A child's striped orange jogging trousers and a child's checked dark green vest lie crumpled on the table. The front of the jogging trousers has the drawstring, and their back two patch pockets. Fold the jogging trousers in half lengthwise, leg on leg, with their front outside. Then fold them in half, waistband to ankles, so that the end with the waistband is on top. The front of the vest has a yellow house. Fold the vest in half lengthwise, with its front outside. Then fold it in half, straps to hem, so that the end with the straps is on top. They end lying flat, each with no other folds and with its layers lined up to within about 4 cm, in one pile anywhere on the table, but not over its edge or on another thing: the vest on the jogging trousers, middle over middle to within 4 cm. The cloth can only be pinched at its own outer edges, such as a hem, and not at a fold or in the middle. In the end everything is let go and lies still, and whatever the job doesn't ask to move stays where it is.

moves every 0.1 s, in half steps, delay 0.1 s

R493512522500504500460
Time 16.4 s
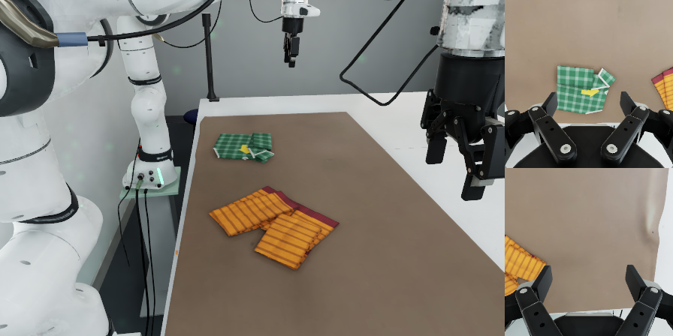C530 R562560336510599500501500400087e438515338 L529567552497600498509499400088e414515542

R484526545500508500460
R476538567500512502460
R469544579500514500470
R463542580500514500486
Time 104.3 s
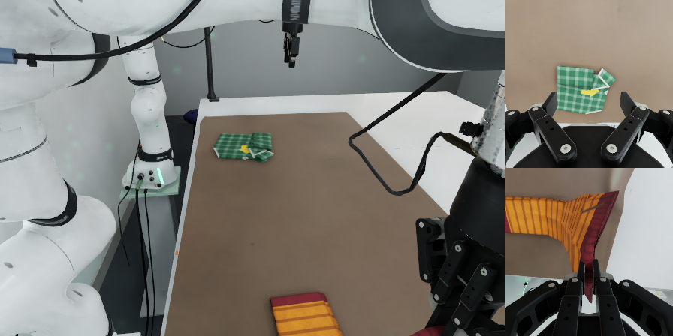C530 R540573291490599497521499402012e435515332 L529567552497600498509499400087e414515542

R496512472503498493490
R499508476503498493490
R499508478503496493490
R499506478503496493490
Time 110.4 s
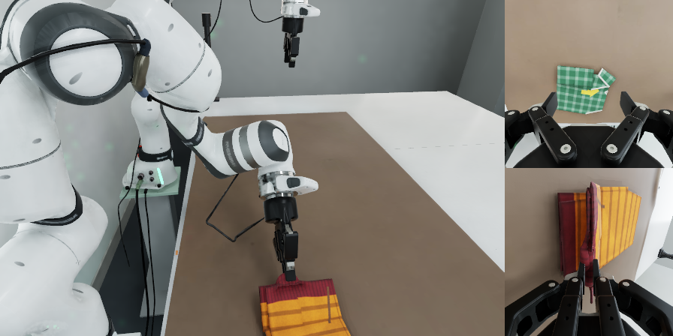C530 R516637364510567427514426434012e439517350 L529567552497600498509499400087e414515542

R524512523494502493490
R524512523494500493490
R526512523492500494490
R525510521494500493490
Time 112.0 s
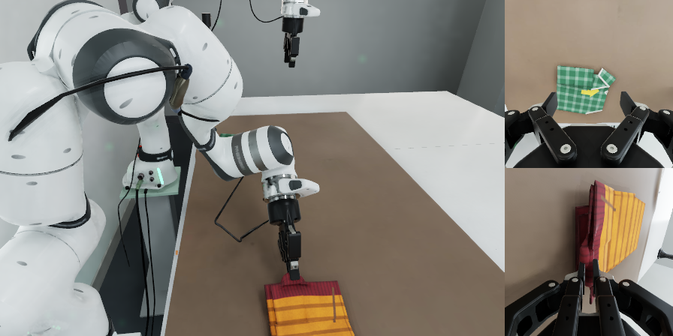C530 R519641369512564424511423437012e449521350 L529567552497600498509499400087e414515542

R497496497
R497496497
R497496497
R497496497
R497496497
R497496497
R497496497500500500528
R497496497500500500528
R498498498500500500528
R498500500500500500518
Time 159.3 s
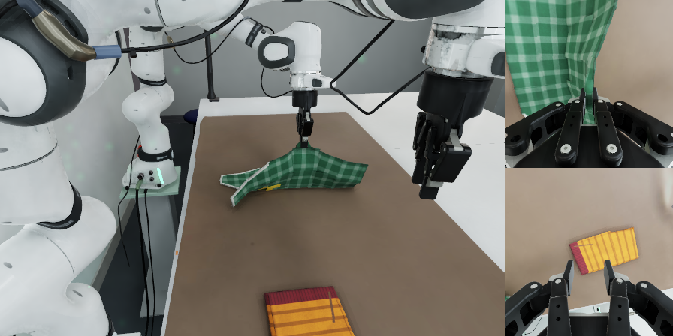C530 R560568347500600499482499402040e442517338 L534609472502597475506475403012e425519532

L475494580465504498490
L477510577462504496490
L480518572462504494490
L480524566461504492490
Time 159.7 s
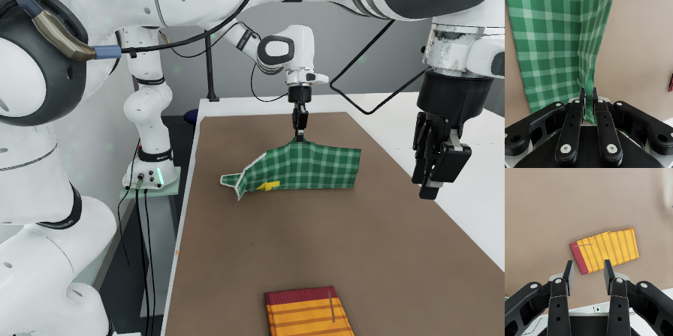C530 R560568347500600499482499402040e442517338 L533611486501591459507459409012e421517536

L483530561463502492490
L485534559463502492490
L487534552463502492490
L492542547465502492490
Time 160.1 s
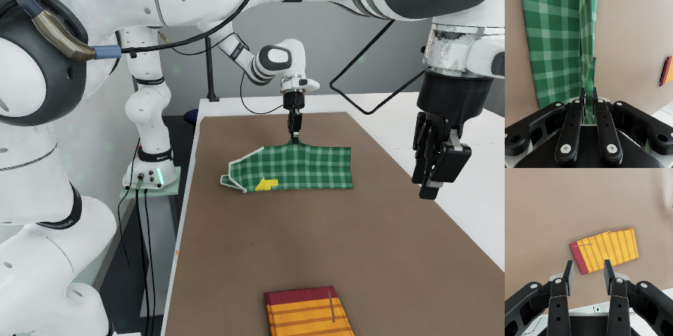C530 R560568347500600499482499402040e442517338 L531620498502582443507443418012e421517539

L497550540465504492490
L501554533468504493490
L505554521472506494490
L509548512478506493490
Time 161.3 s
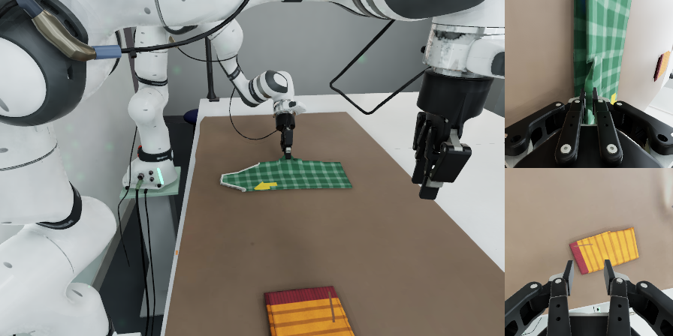C530 R560568347500600499482499402040e442517338 L528641511504568427507427432012e434522543

L515512494490504494490
L515512494492504494490
L515508494492504494490
L517506494494504493490
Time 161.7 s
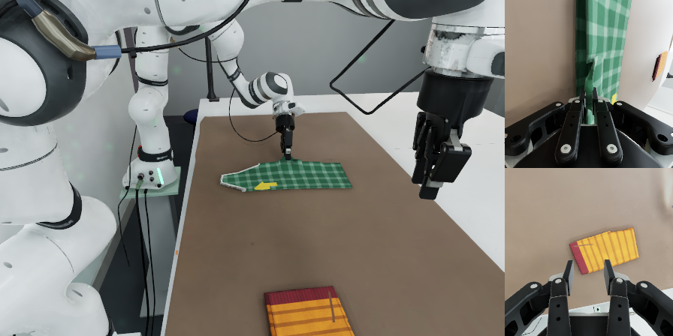C530 R560568347500600499482499402040e442517338 L528642511504566425507425434012e435522544

L515506494495504495490
L515506493495504495490
L515506493495504495490
L515504494495504495490
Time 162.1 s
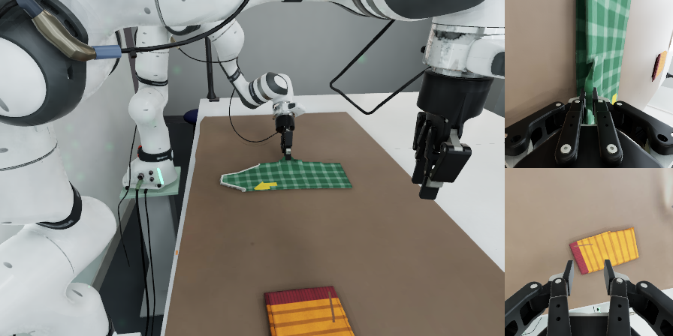C530 R560568347500600499482499402040e442517338 L529642511505565425506424435012e435523544

L511504495
L507502496
L505500497
hold
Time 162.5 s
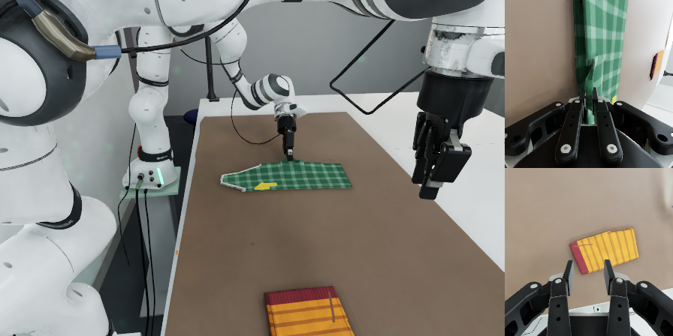C530 R560568347500600499482499402040e442517338 L530643511504564423504423436012e437524544

hold
hold
hold
hold
L498500500502498500529
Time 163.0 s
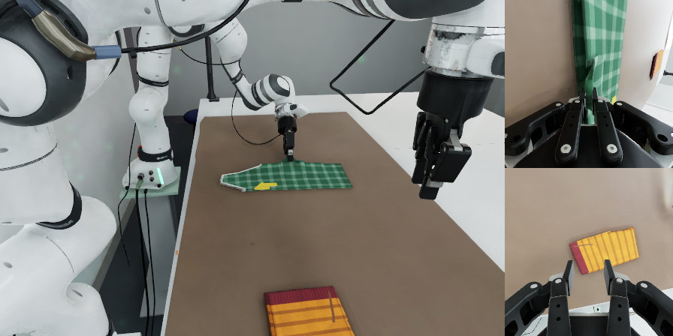C530 R560568347500600499482499402040e442517338 L530643510504564423503423437012e438524544

L498500500502498500529
L498500500502498500529
L495494497498500500519
L495488497498500500507
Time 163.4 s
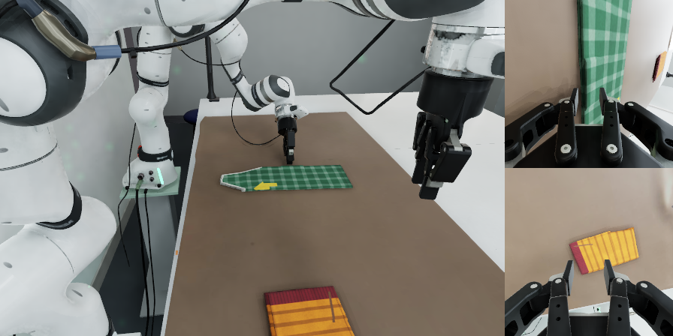C530 R560568347500600499482499402040e442517338 L531645511505565424504424435037e438524544

L495486497
L495486497
L495486497
L495486497
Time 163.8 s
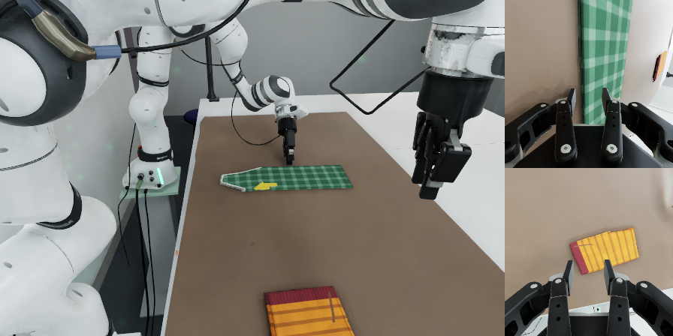C530 R560568347500600499482499402040e442517338 L531645511505565424504424435041e438524544

L495486497
L498488498
L498492500
R488510519500504500510 L496474509
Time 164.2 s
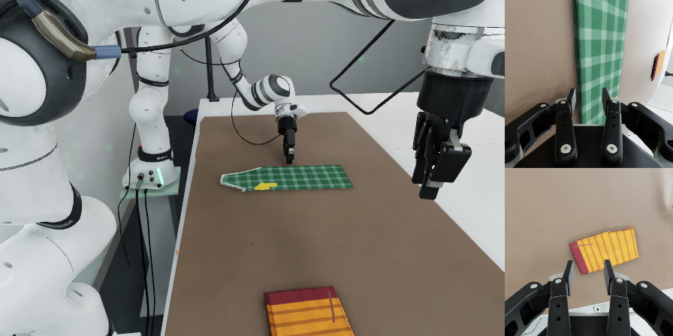C530 R560568347500600499482499402040e442517338 L531643510505564423503423436041e437524544

R474520541500510500510 L496454519
R461530562500516500509 L493436534
R448538576500522500500 L489424550
R442538577502522498500 L486426556
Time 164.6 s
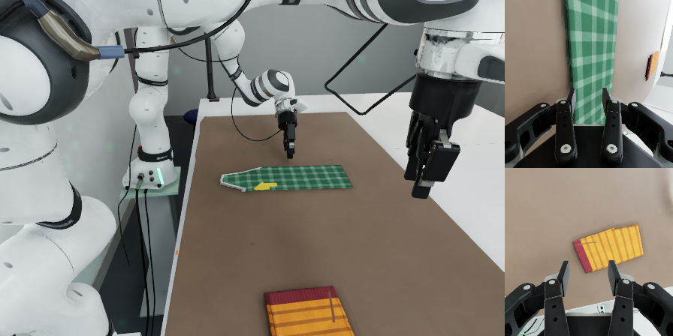C530 R559570352498600499479499402050e442517339 L531637512506563422503422437041e434522544

R435536574501524496500 L483440561513502503500
R432536571501524496500 L482456564524502505500
R432538571501526494500 L482464564530502505500
R446530549501520494500 L488478546524500505500
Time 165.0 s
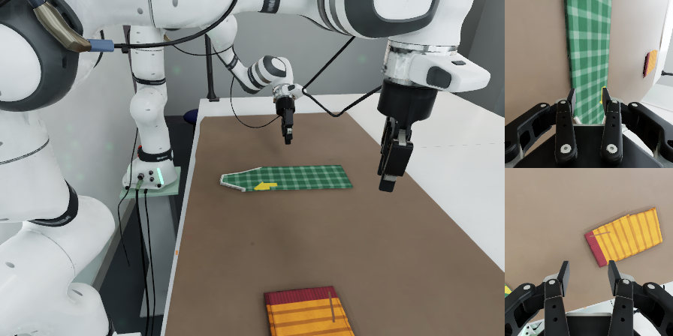C530 R552575364497600499470499405050e436515342 L529627520506567426503425433041e427519545

R448532549501520494500 L490480554528500504500
R447534553501522496500 L487484567531500503500
R443538564501526496500 L486482581536500504500
R451530548501520496500 L490484566527498502500
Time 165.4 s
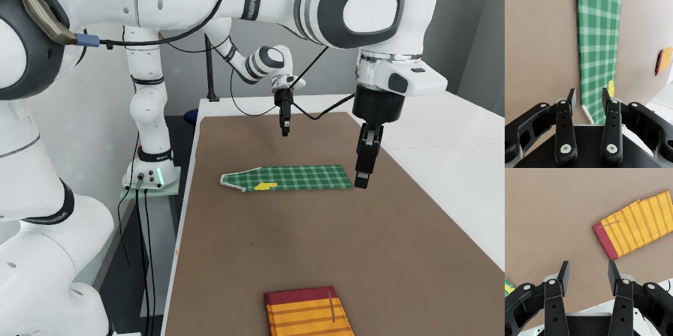C530 R546580373498600499462498407050e431514344 L526622527504575434503434425041e421517545

R450530550501520496500 L491480570529498502500
R448530553503522495500 L489480576533498503500
R442534562503526493500 L487478585538498504500
R453528546501520494500 L493482567529498502500
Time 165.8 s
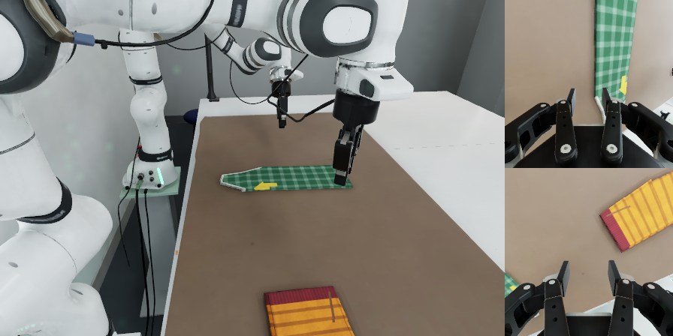C530 R540584382497600499455498411050e427513346 L524619537503583445504445417041e416516545

R449530547501520494500 L495478569529498502500
R448530551503522493500 L493478577531498501500
R444534560503526495500 L491474588537498502500
R454528543503520495500 L498478570529498502500
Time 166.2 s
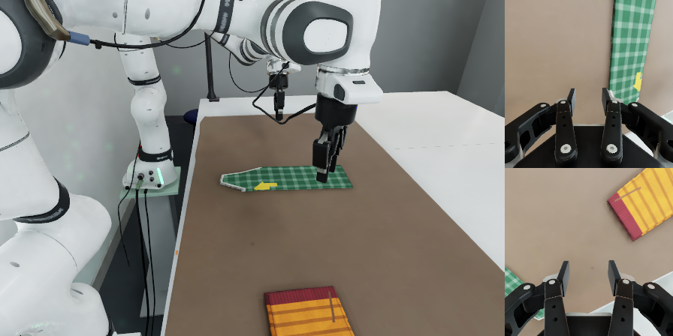C530 R534588391497600499448498414050e424513348 L521615546502590456504456410041e411515545

R453528546501522494500 L498474570529498502500
R453530548503524493500 L495474577531498501500
R448534559503526493500 L493470588537498502500
R456528543503520495500 L498476570529498502500
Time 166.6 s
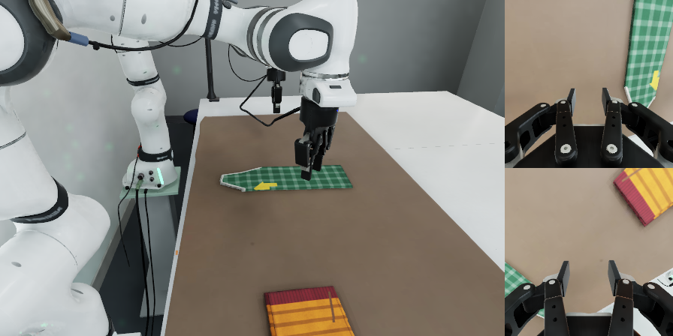C530 R528593400497600499441497419050e422513349 L519612555502595469505469405041e407514545

R454528543501520496500 L495472569529498502500
R453530546501524496500 L494472573531498503500
R449534557503526493500 L492468584536498504500
R458528542503520493500 L496472564527500502500
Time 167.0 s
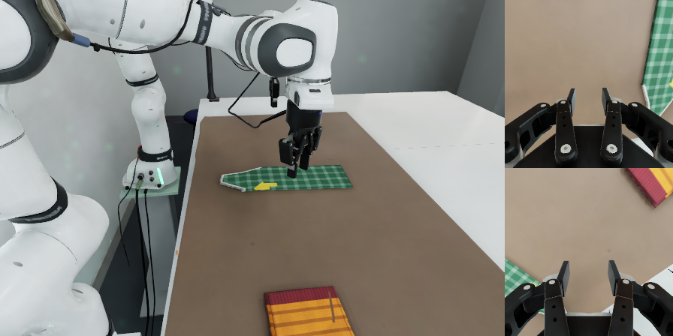C530 R522597409497600498435497424050e420513351 L517608565502598481505481402041e404514545

R457530545503520493500 L497474558525500502500
R455530545503524495500 L496476554525500502500
R451534556503526495500 L495476559528498504500
R462528541501522496500 L498480546521498503500
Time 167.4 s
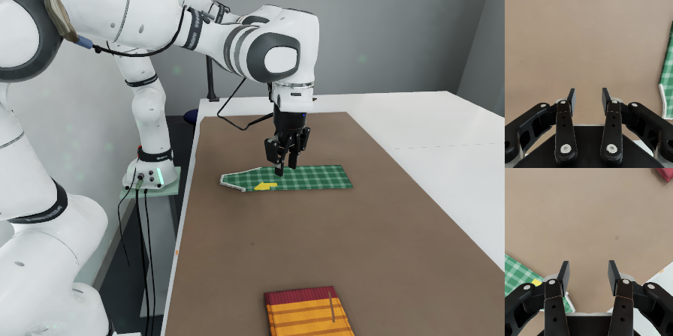C530 R516601418498600499429497429050e419513352 L515605573502600492505492400041e402514544

R461530546501522496500 L501484533515498503500
R460534550503522495500 L505490521511498502500
R457540561503524497500 L506492517509498502500
R468536546503520497500 L506494517509500504500
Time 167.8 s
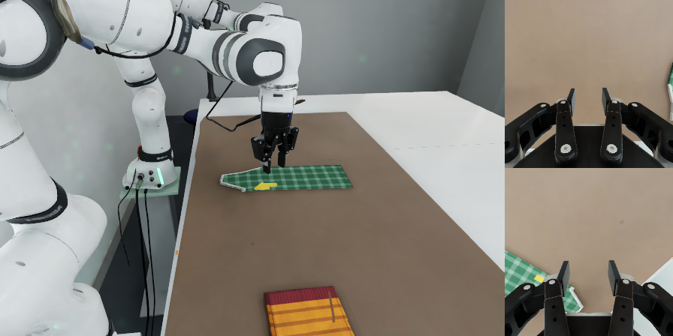C530 R509604426499600498424498436050e419513353 L515603576502600496505496400041e401514544

R466538549502520498500 L507494513507500503500
R469540552502522498500 L506496509
R463544562502524498500 L506500507
R473538545502518498500 L505504505
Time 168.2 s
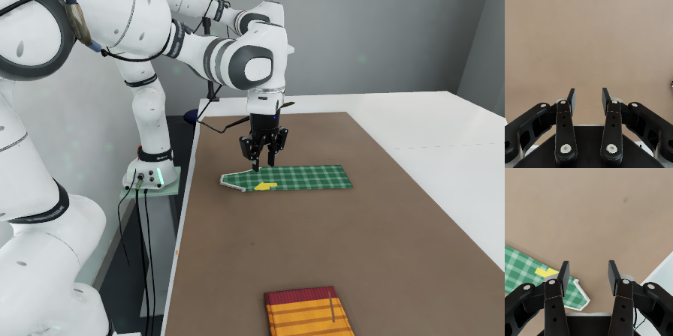C530 R503608435498600499418498442050e420514354 L515602577501600500505499400041e401514544

R474540547500518498500 L505506503
R473540551499520496500 L504506501
R467544563499524496500 L504506501
R475536551502518498500 L504504501
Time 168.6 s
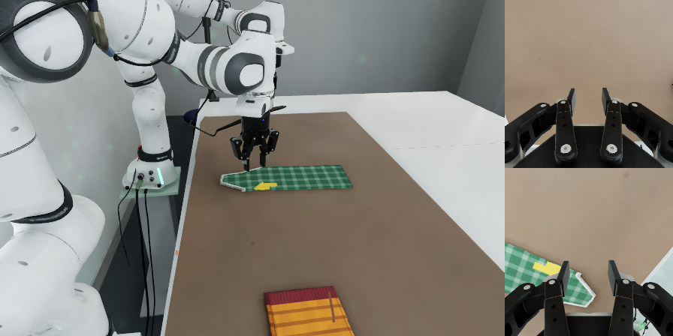C530 R497613443499600499414498449050e424514354 L515602577501600500506500400041e401514544

R474536555502518498500 L504502501
R475536559502520498500
R467542569502522498500
R472536556502516500500
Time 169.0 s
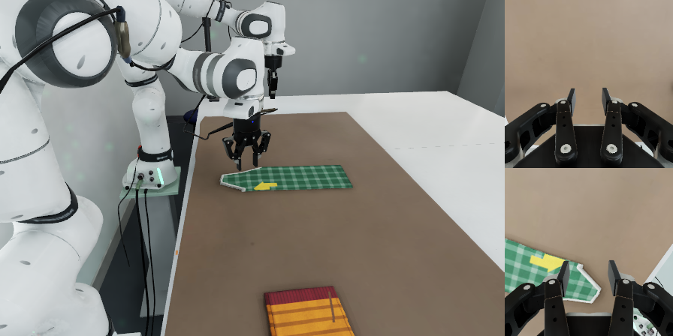C530 R492617452500600499410499457050e429515355 L516603578501600500506500400041e402514544

R468538559502516502500
R469540562500520500500
R465544572500522500500
R470538558502518500500
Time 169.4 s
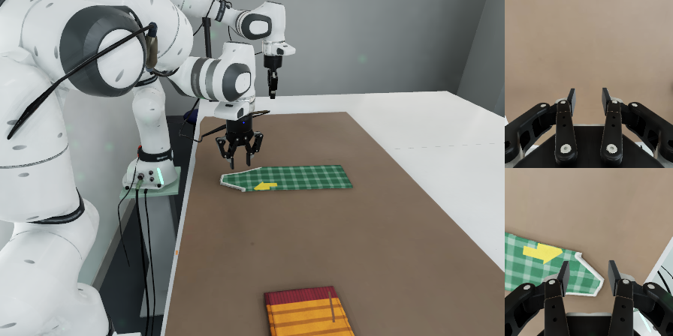C530 R486621460500600499407499464050e437517357 L516602578501600500506500400041e402514544

R469542560502516502500
R471544560502518500500
R465548570500522498500
R472540556500516500500
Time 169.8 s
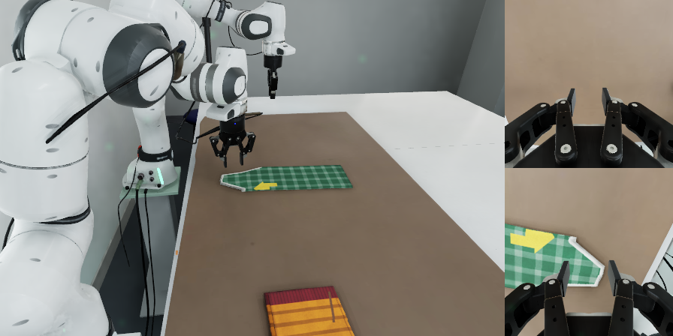C530 R481625469499600500404499472050e444521361 L516602578501600500506500400041e402514544

R468544559500516500500
R472542556500518500500e512526551
R471542554500518498500e502524555
R471538552500516498500
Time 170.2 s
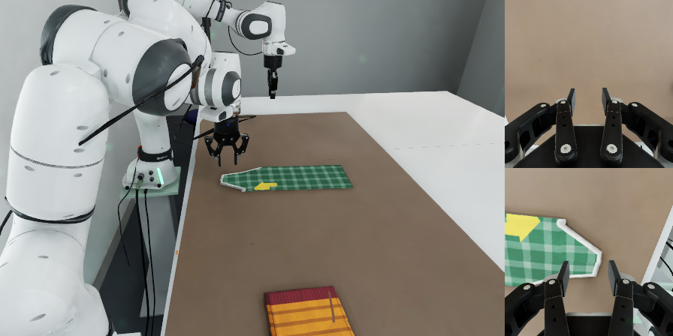C530 R476629478498600500402498480050e448525367 L516602578501600500506500400041e402514544

R477528536500512498500
R484524530500510498500
R493524524500510498500e484508530
R495524522499510496500e478506532
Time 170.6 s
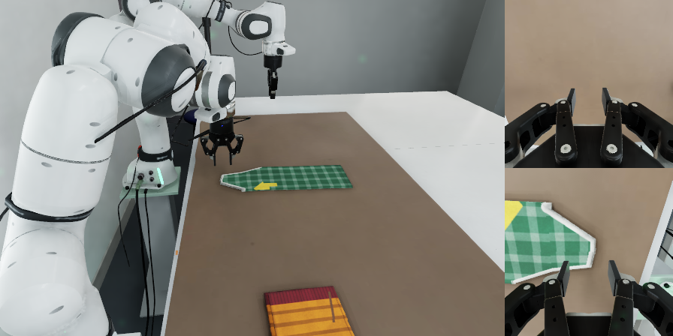C530 R471632484498600500401498484050e448528373 L516602578501600500506500400041e402514544

R488522521500508498500
R480518521502508500500
R482516519502508502500
R486516518502510502500e478502521
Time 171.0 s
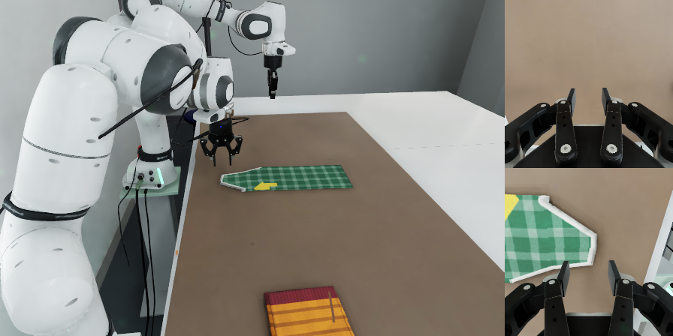C530 R471634487500600499401500486050e446529376 L516602578501600500506500400041e402514544

R488518517502510502500e475504524
R489516515502508500500
R488510509
R491506504
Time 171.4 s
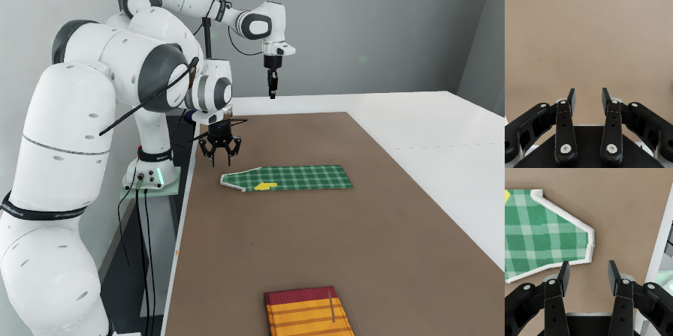C530 R469636489500600499401500489050e444529379 L516602578501600500506500400041e402514544

R496504501
R498504500
R496504501
R496504499
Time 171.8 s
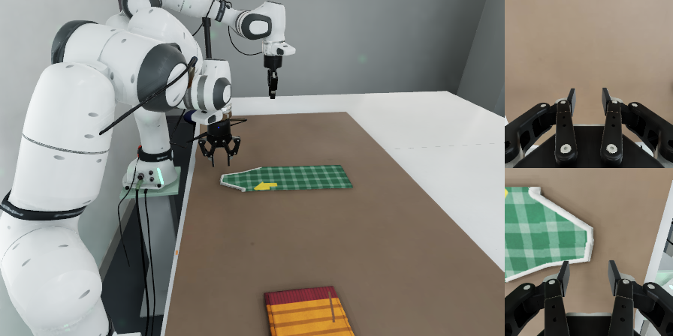C530 R469636489500600499401500489050e444529379 L516602578501600500506500400041e402514544

R496502499
R495502497
R497500495
R499500494
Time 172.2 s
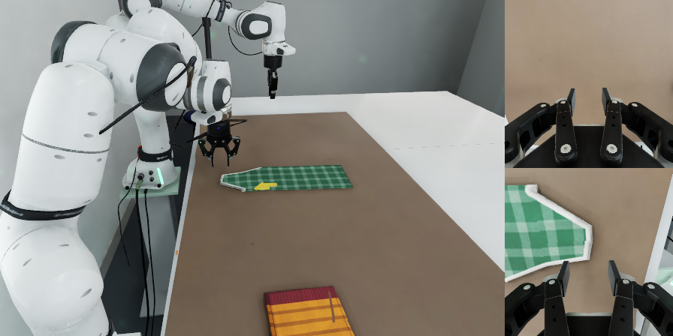C530 R469637490499600500400499491050e443529380 L516602578501600500505500400041e402514544

R501500494
R501498494
R501496496
R501496496
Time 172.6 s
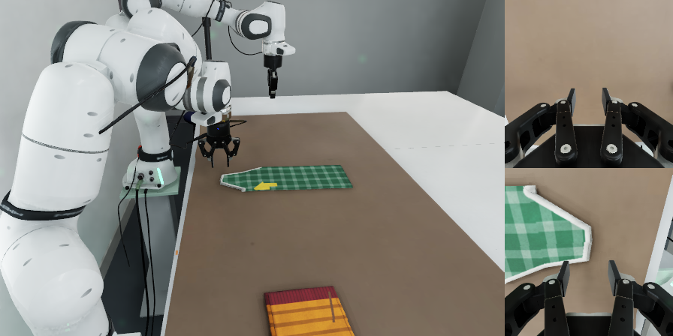C530 R469637490499600500400499491050e443529380 L516602578501600500505500400041e402514544

R501496496
R500498498
R500498498
hold
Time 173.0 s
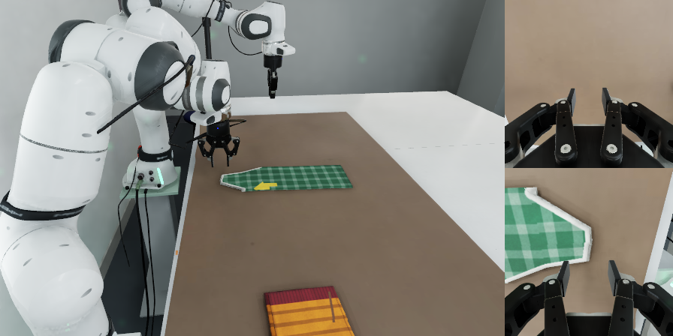C530 R469637489500600500400500491050e443529379 L516602578501600500505500400041e402514544

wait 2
R502518500
R502536500
R502534500
R500540502e494510520
R501542506500498500500e491512525
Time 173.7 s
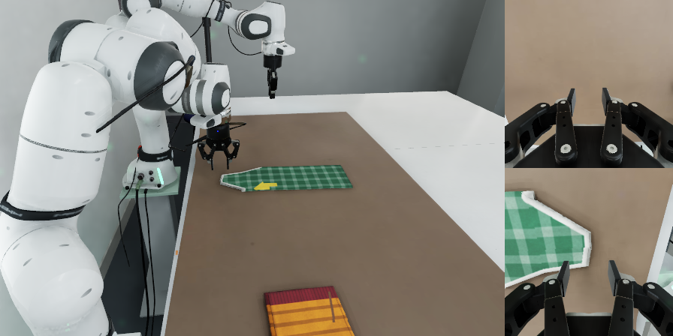C530 R469639488500600500400500491050e443529379 L515602578501600500505500400041e402514544

R500542508
R496534509500494500500
R496530511500494502500
R498528511500494502500e491512525
